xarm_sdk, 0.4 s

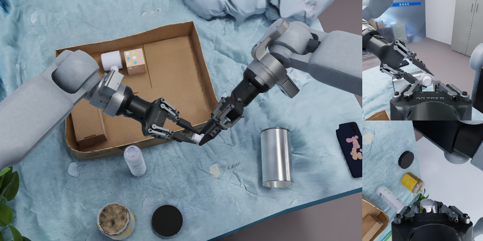R 363 -78 225, -41 82 -40, -64 5 76, 31. L 372 -61 234, -54 -74 -41, -80 60 -3, 23. Camera 93 53 1023, 38 -11 -92, -29 -96 0
right.set_servo_cartesian([362.7, -78.5, 224.9, 117.5, 30.4, -138.7])
right.set_gripper_position(255)
left.set_servo_cartesian([372.2, -61.4, 233.7, -176.2, -66.0, -130.1])
left.set_gripper_position(195)

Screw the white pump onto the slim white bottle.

right.set_servo_cartesian([362.9, -78.5, 224.9, 117.5, 30.4, -138.7])
right.set_gripper_position(504)
left.set_servo_cartesian([371.4, -61.4, 233.8, -176.3, -66.0, -130.2])
left.set_gripper_position(44)
